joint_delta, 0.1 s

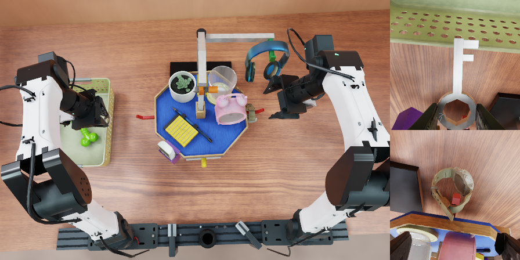R joints -1 105 89 -73 -30 80, 345 -180 165, 4 49 -87, -99 -12 -11, 73. L joints 16 105 90 -81 18 -76, 319 293 150, -1 -32 -95, 100 6 -3, 31. Camera 33 31 895, 32 0 -95, -2 -100 -1

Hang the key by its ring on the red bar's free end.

R500500500500500500501 L467507519506532478469
